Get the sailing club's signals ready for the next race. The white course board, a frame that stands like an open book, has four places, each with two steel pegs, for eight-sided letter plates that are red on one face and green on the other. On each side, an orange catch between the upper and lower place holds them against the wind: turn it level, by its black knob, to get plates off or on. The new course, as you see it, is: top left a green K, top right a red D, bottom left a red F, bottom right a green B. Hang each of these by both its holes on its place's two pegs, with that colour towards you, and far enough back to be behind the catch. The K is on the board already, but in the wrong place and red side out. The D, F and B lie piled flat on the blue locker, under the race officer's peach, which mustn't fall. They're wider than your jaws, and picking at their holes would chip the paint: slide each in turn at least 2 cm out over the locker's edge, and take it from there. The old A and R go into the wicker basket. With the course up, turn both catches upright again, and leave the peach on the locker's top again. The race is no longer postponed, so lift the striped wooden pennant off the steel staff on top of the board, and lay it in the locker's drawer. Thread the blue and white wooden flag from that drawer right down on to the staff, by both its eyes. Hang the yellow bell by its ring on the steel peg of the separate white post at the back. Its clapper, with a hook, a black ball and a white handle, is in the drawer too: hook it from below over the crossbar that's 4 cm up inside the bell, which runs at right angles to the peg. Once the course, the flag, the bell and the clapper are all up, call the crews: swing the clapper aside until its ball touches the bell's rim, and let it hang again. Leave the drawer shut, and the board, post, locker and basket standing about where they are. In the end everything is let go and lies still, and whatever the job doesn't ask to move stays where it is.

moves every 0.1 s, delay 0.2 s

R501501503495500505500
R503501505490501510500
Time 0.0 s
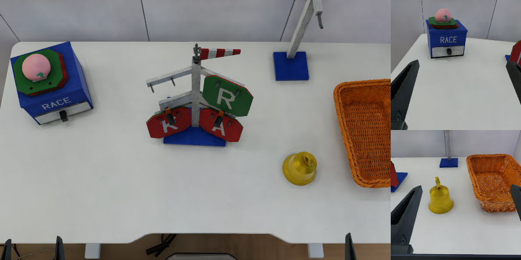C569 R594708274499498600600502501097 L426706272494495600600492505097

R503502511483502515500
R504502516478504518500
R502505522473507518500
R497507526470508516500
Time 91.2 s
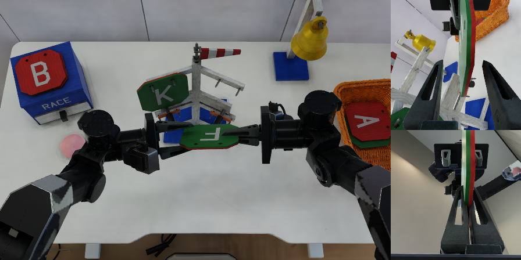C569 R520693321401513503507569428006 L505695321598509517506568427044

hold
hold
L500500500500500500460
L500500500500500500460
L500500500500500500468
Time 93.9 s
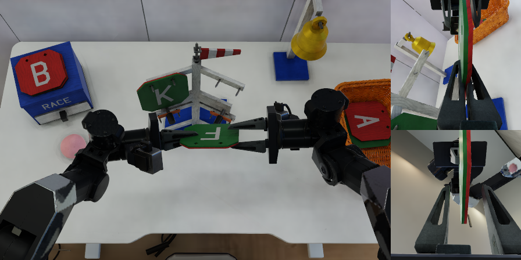C569 R524692320401513502508569428036 L506695322598509517507568427006

R530524502507510491500 L483550508475492501494
R527543498509513485500 L479557509472490501494
R526554495510515481500 L478560510470490501494
R528558490510515478500 L478562510469490501494
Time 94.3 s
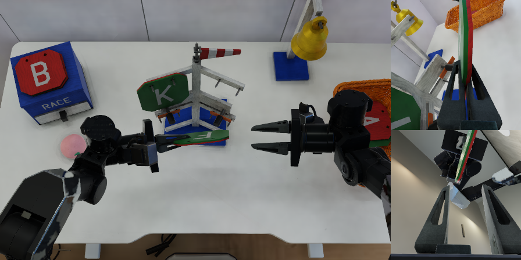C569 R536698321403521512508575434036 L501708324597513522514546412006

R529556486511513478500 L478562510470490501494
R530552483510511478500 L480556509473491501494
R531551481509511478500 L481551509475492501494
R527542481507508481500 L484534515484495500494
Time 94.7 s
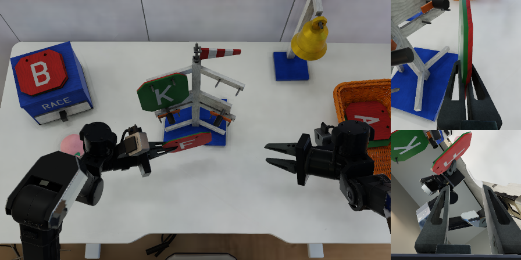C569 R547720319417544535520581446036 L493730328593523527527507404006

R523534481505506483500 L486521521491497500494
R517523486504504488500 L490507524497498500494
R512516489502503491500 L493502521
R507509494501501495500 L497500511
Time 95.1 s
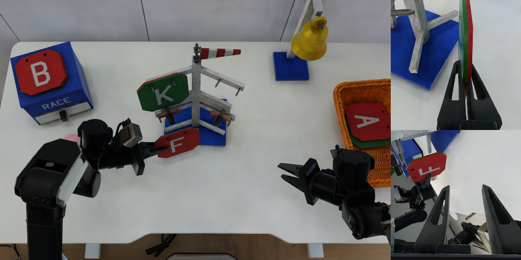C569 R557735313435558549536580452036 L487743334591530528533486407006

R502504497 L499499505
hold
hold
hold
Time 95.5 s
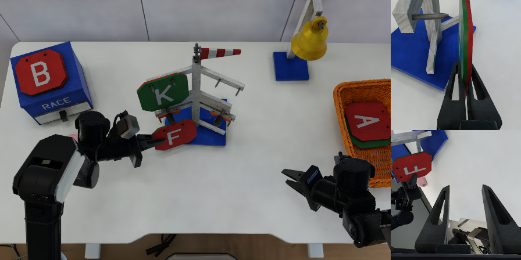C569 R560738311440561551539579453036 L486743338591529529534486407006

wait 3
L499497501
L498495502
L498493503501500500494
L498490504
L499492503
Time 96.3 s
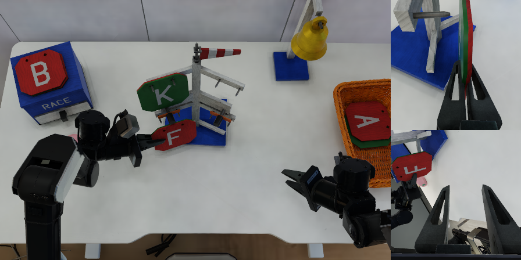C569 R560738311440561551540579453036 L485743338591530528533486407006

L499495502
L498498503
L497499506
L497500509
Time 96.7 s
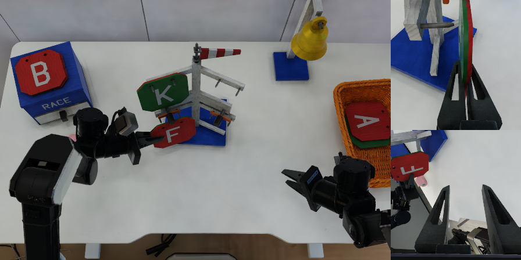C569 R560738311440561551540579453036 L485741339591530528533487407006

L497500509
L498501505
L499500502
hold
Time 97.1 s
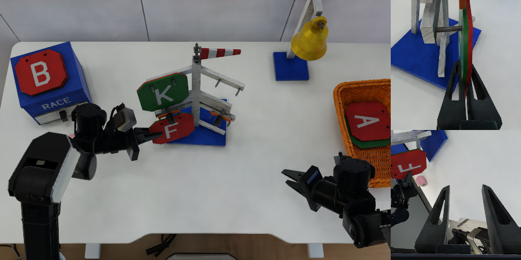C569 R560738311440561551540579453036 L484741342591529528533487406006

hold
L499501505
L497502509
L496502511501500500494
L496503511
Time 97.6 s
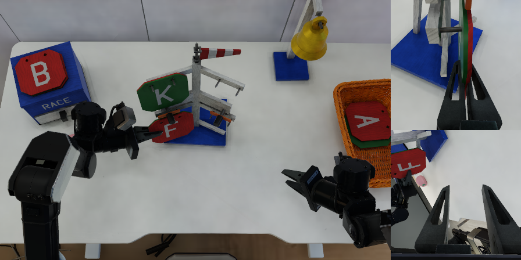C569 R560738311440561551540579453036 L484741342591529528533487406006

L498502507
L499501503
hold
hold
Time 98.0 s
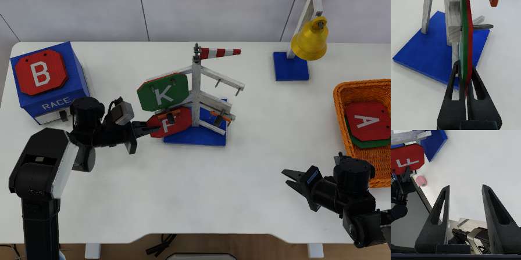C569 R560738311440561551540579453036 L482742346591529529533488406006

L500500500500500500540
L500500500500500500540
L500500500500500500540
L500500500500500500540
L500500500500500500540
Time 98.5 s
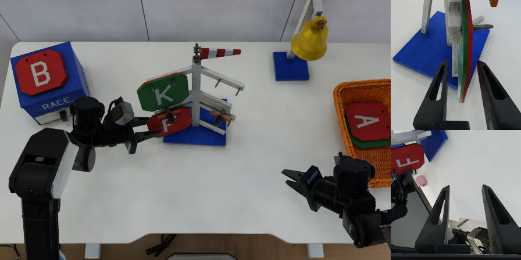C569 R560738311440561551540579453036 L482741346591529528533488406040

L500500500500500500536
L500500500500500500519
L500500500500500500507
hold
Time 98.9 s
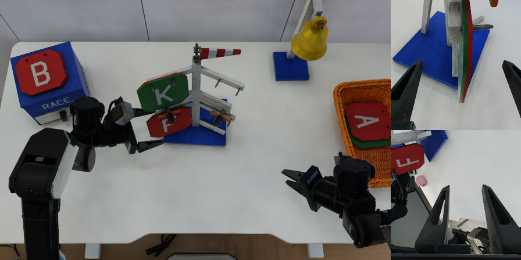C569 R560738311440561551540579453036 L482741346591529528533488406092

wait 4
L488496497
L477492494
L464488492500498501500
L458486490
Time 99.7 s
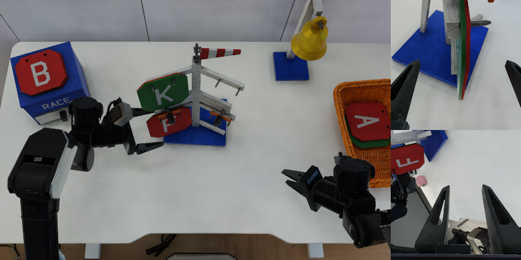C569 R560738311440561551540579453036 L482742345592529527532488406095

L454485498498486501500
L452484509497474503500
L454482513499467504500
L456479515499464504500
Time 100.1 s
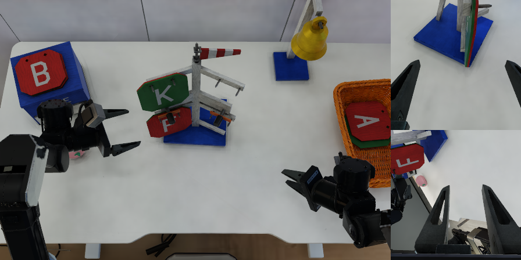C569 R560738311440561551540579453036 L464736344587531539544488411095

L457479516500463504500
L458479516500464504500
L458480516499464504500
L458481516499464504500
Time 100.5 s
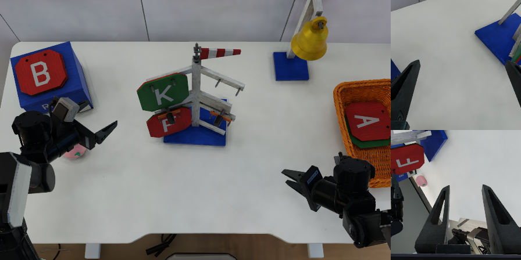C569 R560738311440561551540579453036 L445729352554537575583490445095

L459481516498464505500
L461481517498465505500
L467481516500471504500
L473483514500475503500
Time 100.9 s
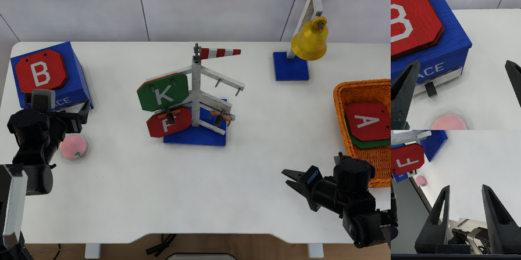C569 R560738311440561551540579453036 L426723358505543590600495497095

L481489511500481502500
L488490509501487501500
L495497505500494500500
hold
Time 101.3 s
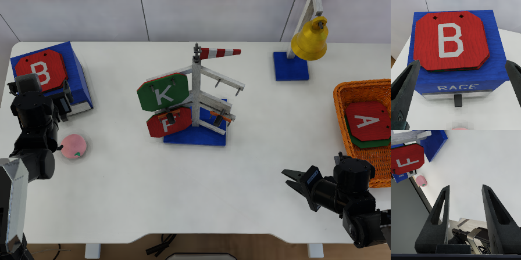C569 R560738311440561551540579453036 L415717362473542587595499530095

L502502500
L502502500
L502502500
L501502500
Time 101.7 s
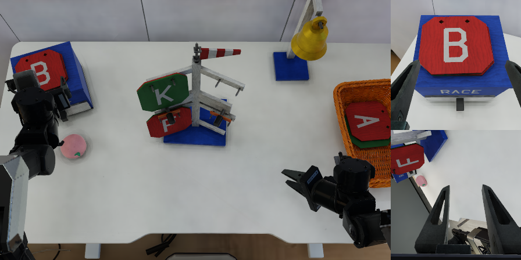C569 R560738311440561551540579453036 L414716363471541586594499533095

hold
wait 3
L500501509496501502500
L501502518492503504500
L502502531489504506500
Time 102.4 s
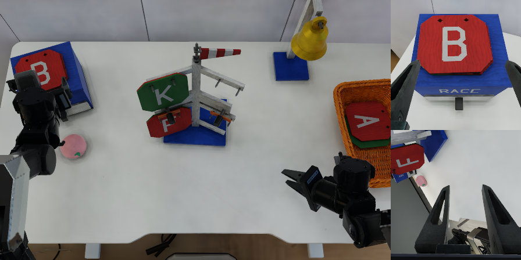C569 R560738311440561551540579453036 L414716363471542586594499533095

L503502538487505506500
L503502540488505506500
L503502537489505506500
L500505526492504504500
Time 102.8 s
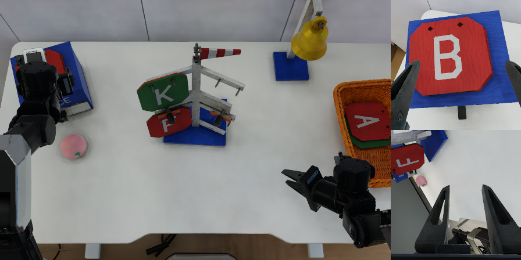C569 R560738311440561551540579453036 L414719374471555579596512526095

L496508517496502502500
L493511506
L491511501
L493506499
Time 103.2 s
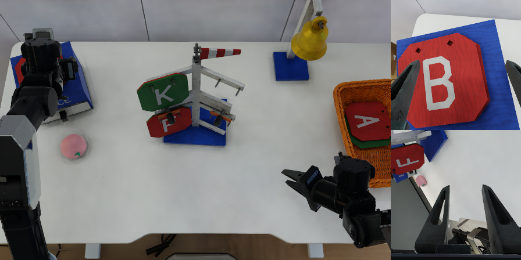C569 R560738311440561551540579453036 L415721383472561574596519520095

L496503498
hold
hold
hold
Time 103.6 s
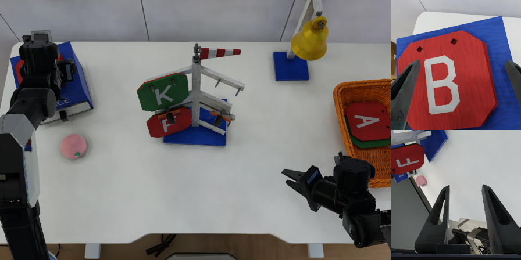C569 R560738311440561551540579453036 L413723383472561574596519521095

hold
L496500499
L492500499
L490501498
L490502497
L490503496
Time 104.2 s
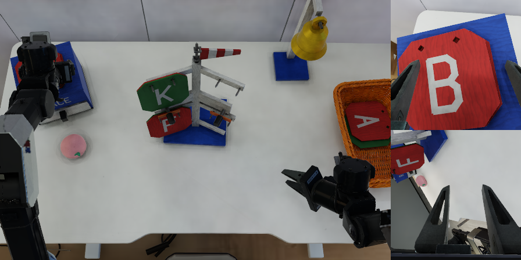C569 R560738311440561551540579453036 L411724382472561574596519520095

L489503496
L485501495
L481499494
L477499493
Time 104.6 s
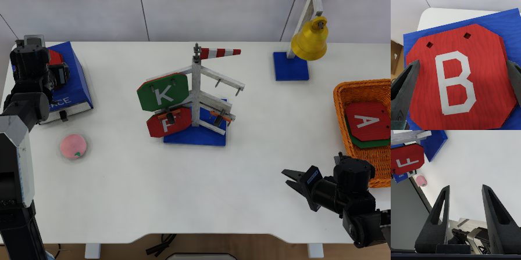C569 R560738311440561551540579453036 L408725381473561574596519520095

L477499493
L480499493
L482499494
L488500496
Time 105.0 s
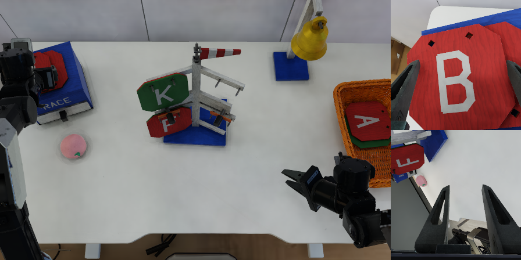C569 R560738311440561551540579453036 L401725379473561574596519520095

L494499498
L500487499
L502475499
L508472488507498497500
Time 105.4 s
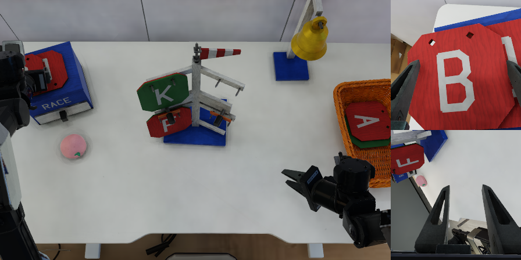C569 R560738311440561551540579453036 L397725377472562574596519520095

L514475477514496495500
L519490463515495493500
L521500459515495493500
L517504465511496494500
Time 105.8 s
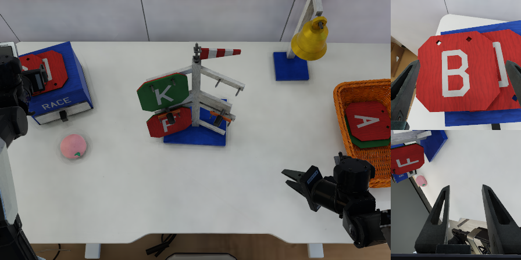C569 R560738311440561551540579453036 L400716372472553580596511526095

L513504473508498496500
L507501486505499498500
L503500494
hold
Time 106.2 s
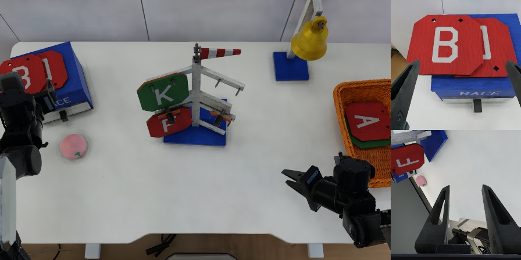C569 R560738311440561551540579453036 L406717361471543586595500532095

hold
hold
L494499499499503506460
L488499499498507512460
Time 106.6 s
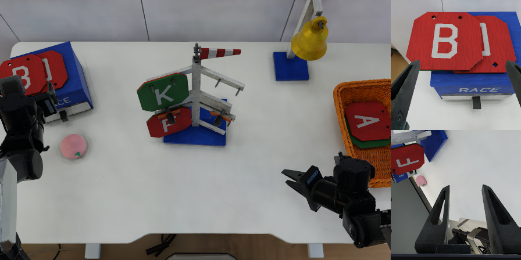C569 R560738311440561551540579453036 L406717360471542586595500532095

L479500497497512518460
L472501496497516523467
L471502495498519525480
L474502494500521525492
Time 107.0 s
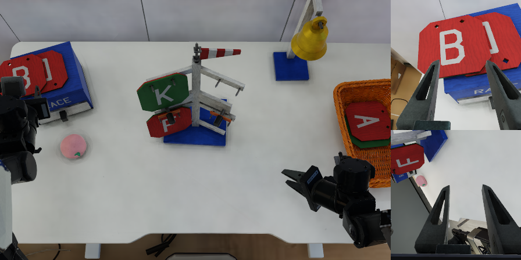C569 R560738311440561551540579453036 L402716360476539589596521517046

L479504494502521525500
L482504494504522524500
L486506494506522523500
L485506493508521523500
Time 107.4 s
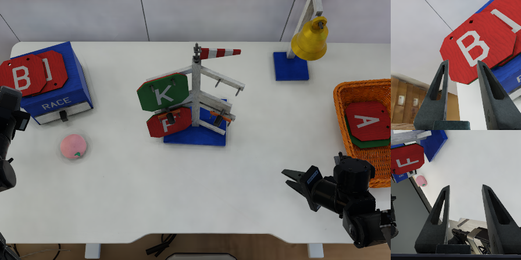C569 R560738311440561551540579453036 L395715358493531595582556488032

L487511493509520525500
L486513494511518525500
L485519495512515526500
L483524495512512527500
